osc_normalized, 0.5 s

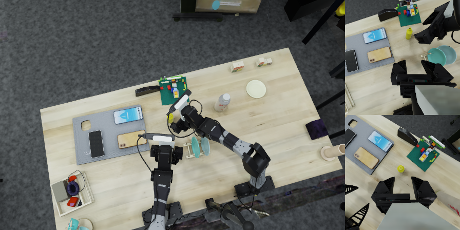R 437 48 126, 52 35 -78, 56 -83 0, 68. L 298 137 152, 60 -22 -77, -34 -94 0, 67. Camera 58 174 1469, 28 -7 -96, -26 -97 0

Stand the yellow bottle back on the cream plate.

[0.004, 0.004, -0.005, -0.001, 0.000, 0.012, -0.46, -0.003, 0.001, -0.003, 0.000, 0.000, 0.000, -0.45]
